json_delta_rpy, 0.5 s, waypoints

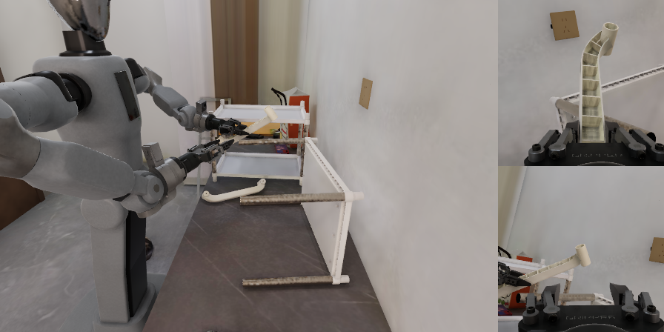R 394 -64 371, 58 80 16, 76 -60 23, 61. L 450 218 315, 91 -41 -8, -42 -89 -18, 30. Camera 514 -856 646, -5 91 -41, 100 6 0

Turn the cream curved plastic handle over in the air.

{"right": {"position": {"x": 10.7, "y": 83.9, "z": 12.5}, "rotation": {"roll": 20.9, "pitch": 18.9, "yaw": 15.9}}, "left": {"position": {"x": -5.1, "y": -15.8, "z": 81.0}, "rotation": {"roll": 18.2, "pitch": -6.0, "yaw": -23.8}, "grip": 0.00}}
